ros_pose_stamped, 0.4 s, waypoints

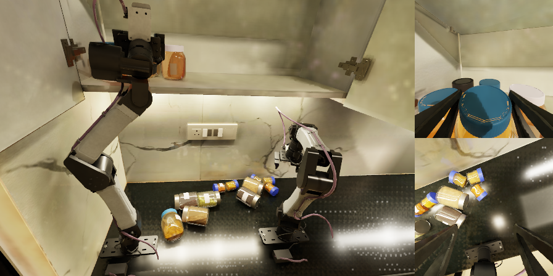R 220 -389 225, 23 -8 -97, -33 -94 0, 89. L 178 231 751, 94 15 30, 17 -99 -3, 76. Camera -455 107 758, 87 -13 -47, -11 -99 6
right_pose: {position: {x: 0.2205, y: -0.3893, z: 0.2250}, orientation: {x: 0.978, y: -0.168, z: 0.120, w: 0.022}}
right_gripper: {position: 0.0894}
left_pose: {position: {x: 0.1782, y: 0.2307, z: 0.7508}, orientation: {x: -0.590, y: -0.039, z: -0.803, w: 0.076}}
left_gripper: {position: 0.0758}

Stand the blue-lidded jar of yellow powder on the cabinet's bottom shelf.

right_pose: {position: {x: 0.2206, y: -0.3894, z: 0.2253}, orientation: {x: 0.978, y: -0.167, z: 0.121, w: 0.022}}
right_gripper: {position: 0.0896}
left_pose: {position: {x: 0.1809, y: 0.2464, z: 0.7376}, orientation: {x: -0.615, y: -0.063, z: -0.783, w: 0.072}}
left_gripper: {position: 0.0348}
